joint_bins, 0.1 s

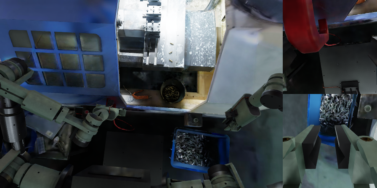R joints 48 20 -24 -108 -42 -106 144, 266 -483 520, -35 7 -93, 93 7 -35, 17. L joints -42 82 8 -114 -111 71 -111, 313 80 448, 25 3 -97, -12 -99 -6, 75. Camera 196 -113 1340, 23 5 -97, 8 -100 -3

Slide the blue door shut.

128 128 128 128 128 128 128 65 128 129 128 129 129 126 127 255
